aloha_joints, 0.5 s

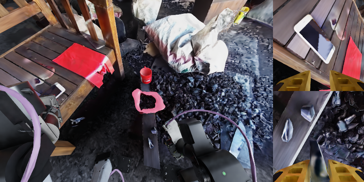R joints 25 50 51 -72 -8 -13, 145 -93 176, 23 26 -94, 64 -77 -6, 17. L joints 25 56 89 -70 -29 -75, 166 350 402, 42 73 -53, 72 9 69, 20. Camera 102 21 700, 45 14 -88, 16 -98 -7
[0.433, 0.984, 1.555, -1.229, -0.512, -1.313, 0.22, 0.435, 0.879, 0.897, -1.265, -0.136, -0.224, 0.18]

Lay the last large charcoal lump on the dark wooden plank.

[0.433, 0.984, 1.555, -1.229, -0.512, -1.313, 0.22, 0.900, 0.850, 0.797, -1.223, 0.031, 0.175, 0.13]
